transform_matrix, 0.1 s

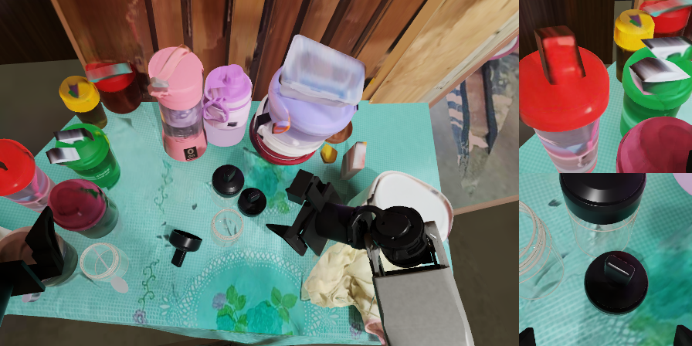R 441 -131 102, 43 56 -71, 79 -61 0, 73. L 438 259 191, 92 2 -40, 2 -100 0, 89. Camera 309 18 646, 35 -20 -92, -13 -98 16
right matrix: 0.430 0.795 0.429 0.441 0.562 -0.607 0.562 -0.131 0.706 0.000 -0.708 0.102; gripper: 0.073
left matrix: 0.397 0.021 0.918 0.438 0.008 -1.000 0.020 0.259 0.918 -0.001 -0.397 0.191; gripper: 0.089

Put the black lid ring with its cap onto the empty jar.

right matrix: 0.410 0.808 0.423 0.446 0.562 -0.589 0.581 -0.135 0.719 0.000 -0.695 0.103; gripper: 0.074
left matrix: 0.397 0.021 0.918 0.438 0.008 -1.000 0.020 0.259 0.918 0.000 -0.397 0.191
